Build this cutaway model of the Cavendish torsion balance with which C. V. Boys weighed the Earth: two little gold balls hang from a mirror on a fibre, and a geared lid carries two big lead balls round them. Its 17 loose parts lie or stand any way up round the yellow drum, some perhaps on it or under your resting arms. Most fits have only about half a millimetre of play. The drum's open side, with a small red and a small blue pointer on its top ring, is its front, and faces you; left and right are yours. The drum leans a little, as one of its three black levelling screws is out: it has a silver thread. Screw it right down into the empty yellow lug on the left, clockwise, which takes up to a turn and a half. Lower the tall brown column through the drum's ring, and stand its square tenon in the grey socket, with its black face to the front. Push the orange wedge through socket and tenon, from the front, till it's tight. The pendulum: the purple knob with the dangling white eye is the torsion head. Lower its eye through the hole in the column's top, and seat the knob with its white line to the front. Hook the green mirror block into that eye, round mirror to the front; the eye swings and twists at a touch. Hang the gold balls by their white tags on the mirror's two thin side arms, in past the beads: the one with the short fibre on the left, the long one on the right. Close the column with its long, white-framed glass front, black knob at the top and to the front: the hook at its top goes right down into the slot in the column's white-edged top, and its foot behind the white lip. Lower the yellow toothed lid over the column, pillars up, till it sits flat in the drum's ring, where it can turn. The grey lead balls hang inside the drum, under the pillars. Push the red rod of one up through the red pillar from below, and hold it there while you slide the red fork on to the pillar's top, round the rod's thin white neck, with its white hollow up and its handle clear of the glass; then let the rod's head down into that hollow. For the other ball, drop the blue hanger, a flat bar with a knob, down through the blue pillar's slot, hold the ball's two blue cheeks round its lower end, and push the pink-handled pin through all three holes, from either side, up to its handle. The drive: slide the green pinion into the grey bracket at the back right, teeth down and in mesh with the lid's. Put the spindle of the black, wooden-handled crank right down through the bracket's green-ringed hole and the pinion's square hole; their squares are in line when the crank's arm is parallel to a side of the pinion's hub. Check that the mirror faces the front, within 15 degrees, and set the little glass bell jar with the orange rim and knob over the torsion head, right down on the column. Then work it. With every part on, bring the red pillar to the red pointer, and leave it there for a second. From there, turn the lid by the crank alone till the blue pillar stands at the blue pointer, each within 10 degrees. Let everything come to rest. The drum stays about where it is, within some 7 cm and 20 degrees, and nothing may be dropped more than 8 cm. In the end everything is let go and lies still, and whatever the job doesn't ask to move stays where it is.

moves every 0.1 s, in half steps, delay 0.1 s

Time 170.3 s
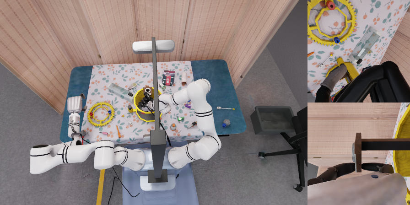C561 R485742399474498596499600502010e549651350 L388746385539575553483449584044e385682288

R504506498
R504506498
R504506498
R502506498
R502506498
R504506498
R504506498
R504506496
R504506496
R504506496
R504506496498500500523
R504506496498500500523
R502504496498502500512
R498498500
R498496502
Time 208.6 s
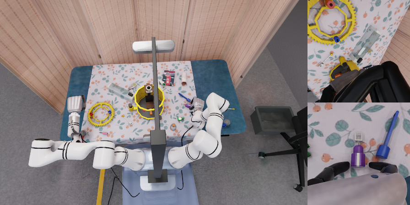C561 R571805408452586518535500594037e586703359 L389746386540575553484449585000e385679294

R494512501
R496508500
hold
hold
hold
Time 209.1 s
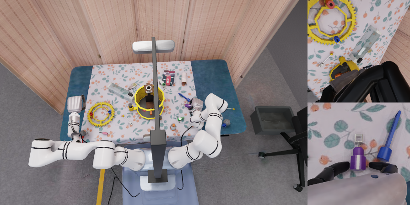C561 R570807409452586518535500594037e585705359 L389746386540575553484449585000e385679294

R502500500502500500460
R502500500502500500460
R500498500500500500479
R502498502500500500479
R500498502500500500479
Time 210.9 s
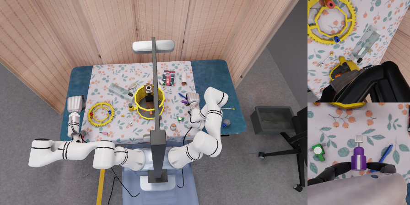C561 R558783407463592516505484599027e581690362 L389746386540575553484449585000e385679294

R458444502514470481500
R456444501514470483500
R457444504514470483500e488468501
R457444506516470484500e490466499
R459444506516470484500
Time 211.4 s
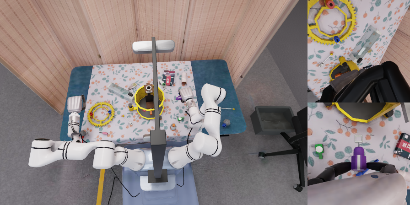C561 R546768408474594520474473593027e576682363 L389746386540575553484449585000e385679294

R459446506516470484500
R459448508516470484500
R475470505509482491500
R494492501
R504502498
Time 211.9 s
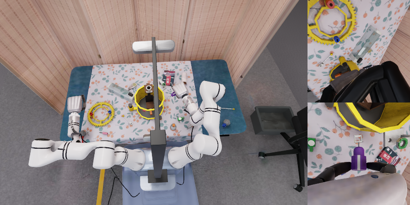C561 R538759410479595525454468583027e572675362 L389746386540575553484449585000e385679294

hold
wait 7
R482480502507488493500
R463458506513476487500
R453446511516470486500
R457448512516470484500
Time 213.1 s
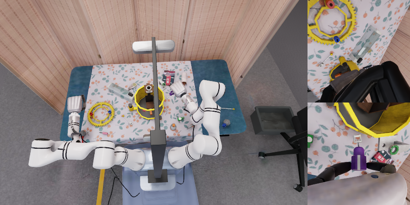C561 R532752410482594528441467573027e571669361 L389746386540575553484449585000e385679294

R456448514518470484500
R456448514518470484500
R458448514520472484500
R458448514522472482500
R457450512522472482500
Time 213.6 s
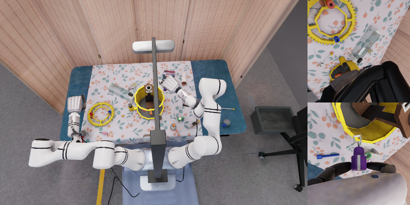C561 R521740413487591539419467549027e567659356 L389746386540575553484449585000e385679294

R457450512522472482500
R457452510522474482500
R457452510522474482500
R455452505522474482500
R457452504524474482500
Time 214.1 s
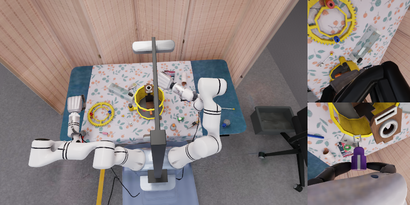C561 R509728414490585552406475522027e564651351 L389746386540575553484449585000e385679294

R456454497524476480500
R454454495524476480500
R451454489526476481500e495474475
R455456487526478481500e497474474
R456466481522480484500
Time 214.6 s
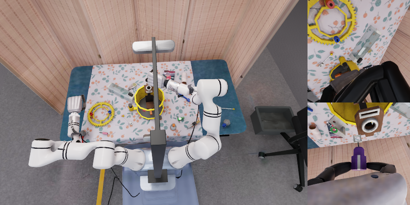C561 R498718412491573567400491497027e561644345 L389746386540575553484449585000e385679294

R464476482520484486500
R471486485513488487500
R483492490507494493500
R492502497
R498512500
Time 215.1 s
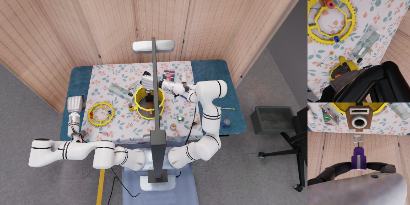C561 R492714409491567574401500488027e559642342 L389746386540575553484449585000e385679294

R498516500
R496514500
R496512500
R496512500
R496510500
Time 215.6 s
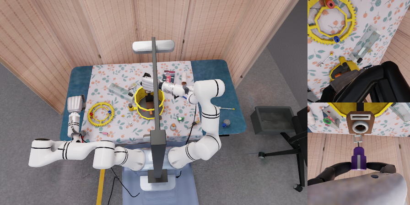C561 R492719409491567574401501488027e558644344 L389746386540575553484449585000e385679294

R496504500
R496498500
R496496500
R496496500
hold
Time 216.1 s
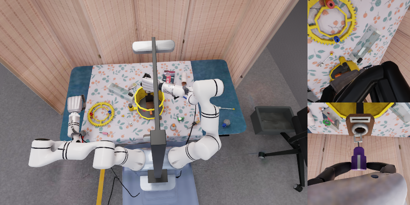C561 R492719408491567574401500488027e557644345 L389746386540575553484449585000e385679294

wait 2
R499502494
R499502490
R497504486
R497502486502498500500
R499504488
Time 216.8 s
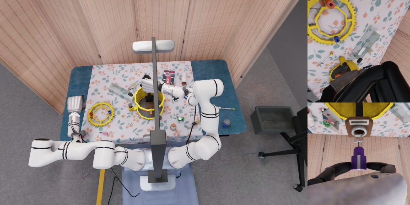C561 R492720406491566575401500487027e557645345 L389746386540575553484449585000e385679294

R501508490
R501512494
R500514498
R500516500
R500516500
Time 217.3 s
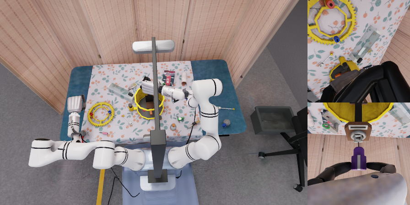C561 R492722405490566575401500487027e556646347 L389746386540575553484449585000e385679294

R500516504
R501516506
R501514508
R499512510
R499510510
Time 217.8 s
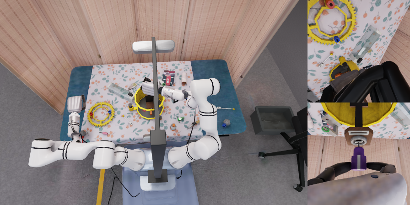C561 R492726407490566575401500487027e555649349 L389746386540575553484449585000e385679294

R499510508
R499510508
R499508508
R499506506
R500502502
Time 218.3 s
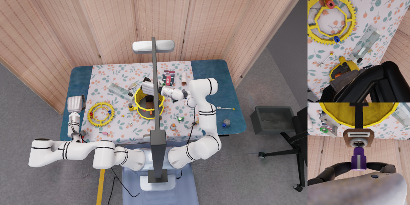C561 R491728408490566575401501487027e555651351 L389746386540575553484449585000e385679294

hold
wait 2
R500504500
R500510502
R500512502
R500510500
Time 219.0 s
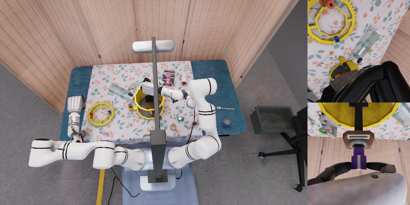C561 R491730409490566574401500487027e554653352 L389746386540575553484449585000e385679294

R500510500
R500512500
R500514500
R500514500
R500514502
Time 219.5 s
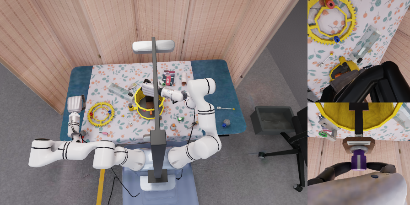C561 R492733408490566574401500487027e554655354 L389746386540575553484449585000e385679294

R500514502
R500508500
hold
hold
hold
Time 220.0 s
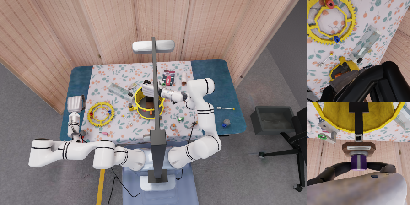C561 R491734409490566574401500487027e554657355 L389746386540575553484449585000e385679294

R500502500500500500519
R500502500500500500519
R500502500500500498508
hold
hold
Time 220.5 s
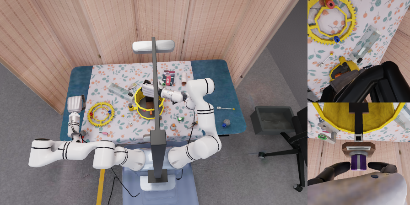C561 R491734409490566574401500487033e554656354 L389746386540575553484449585000e385679294

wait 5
R504484482
R506466462
R527460469495506506500
R552462483489510509500
R551472493491510507500
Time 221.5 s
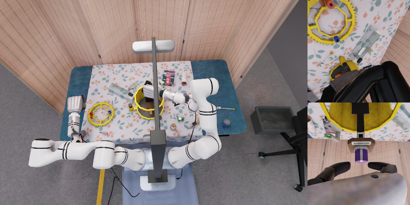C561 R497728403491569572401498490034e558650350 L389746386540575553484449585000e385679294

R556482502491512507500
R566490503487514509500
R574490508487518511500
R544494503491510507500
R544504505491512507500
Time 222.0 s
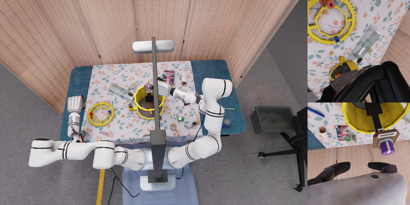C561 R511725403494575566400491502034e568646347 L389746386540575553484449585000e385679294

R560514504487516509500
R568516507485518510500
R562524506485518510500
R560534506487520511500
R556536504487520509500
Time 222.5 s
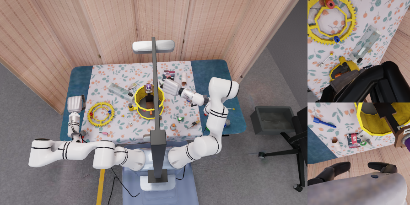C561 R527730405497582557403483519034e575649348 L389746386540575553484449585000e385679294

R550544503485520508500e528530517
R546550503485520510500
R542550502487518511500
R538552500487520511500
R536558500487520509500
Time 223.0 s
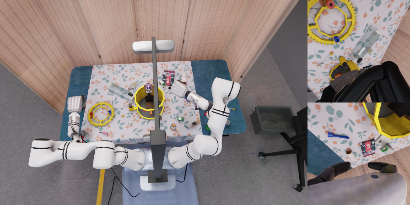C561 R539743405500588547410479539034e580659353 L389746386540575553484449585000e385679294

R532560497487520509500
R530562497487520509500
R527564495487520509500
R525564495489520509500
R521564492489520509500
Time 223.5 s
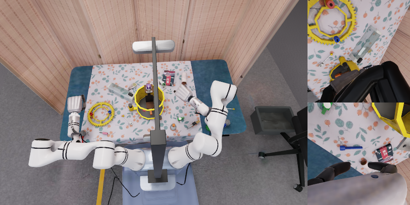C561 R548759404501593536420479557034e583672358 L389746386540575553484449585000e385679294

R519566488487522509500
R515564488487522507500
R512564485487522507500
R508566481487522507500
R508560481489520507500
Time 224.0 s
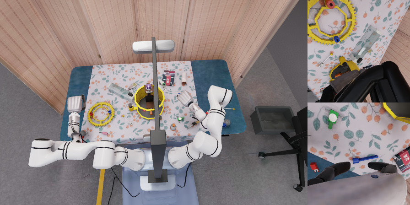C561 R553776401503597524435483574034e584687360 L389746386540575553484449585000e385679294

R502558478489522507500e506558499
R501560474487526507500
R497550474489522507500
R495542471489520505500
R491540469487522505500
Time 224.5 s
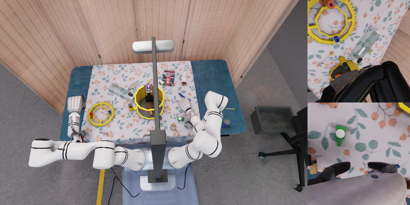C561 R554790394503599513452490587034e584700360 L389746386540575553484449585000e385679294

R489536467489520505500
R490520479493512505500
R492514483494510503500
R492512481494512501500
R488512479496510504500
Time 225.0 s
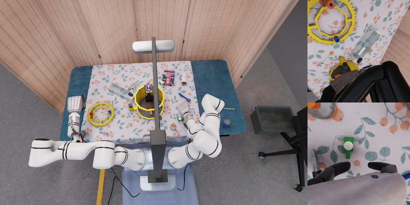C561 R552796388502600505463496593034e581707360 L389746386540575553484449585000e385679294

R490508483496508504500
R495508485496508502500
R493506489498506502500
R493506487498506502500
R495506487496508502500
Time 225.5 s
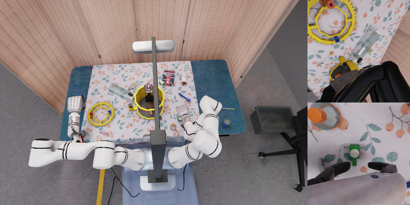C561 R551798384501600502469498595034e580711359 L389746386540575553484449585000e385679294

R495506489498506502500
R496502496
hold
hold
hold
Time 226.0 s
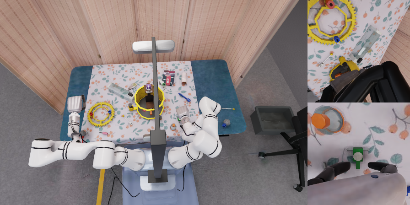C561 R550799383501600501471499596034e579713359 L389746386540575553484449585000e385679294

R500514504
R498524502
R498528498
R500524498
R500518498
R500510498
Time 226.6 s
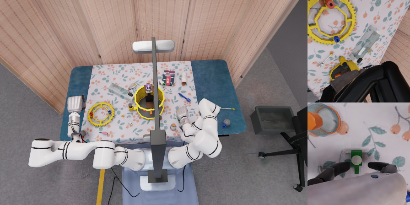C561 R550804383501600502471499596034e578716357 L389746386540575553484449585000e385679294

R498510498
R500514500
R500518498
R500516498
R498508498
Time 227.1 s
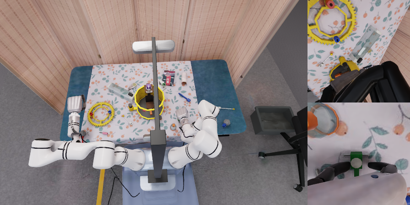C561 R550807383501600502471499596034e578718357 L389746386540575553484449585000e385679294

hold
hold
hold
R500502500498502502463
R500502500498502502463
R500500500500500500484
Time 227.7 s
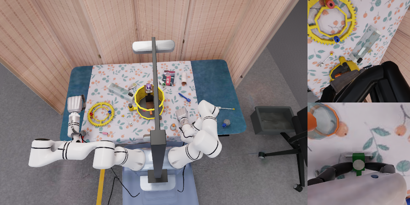C561 R550808383500600501472499596021e578717357 L389746386540575553484449585000e385679294

R500500500500500500484
R500500500500500500484
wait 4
R500476500500500500505
R500452500
R495436512510492497500
R492436519519484492500
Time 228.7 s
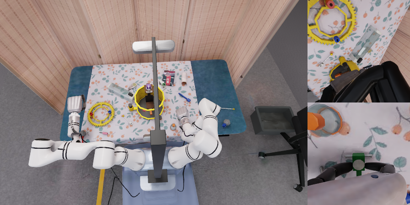C561 R550800384501600503469497595021e578714358 L389746386540575553484449585000e385679294

R488444521523478490500
R488452523525474489500
R484458520526474487500
R482458520526474487500
R478458518528476487500e494508497
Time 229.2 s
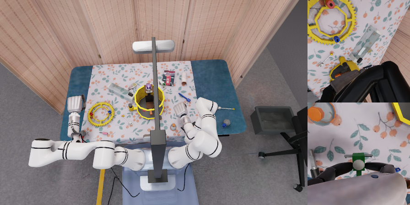C561 R545787389508596526448482583021e574713360 L389746386540575553484449585000e385679294

R478458518528476485500e500510496
R476460514526478487500
R476460514526478485500
R469460511528476485500
R467460511528476485500e508504497
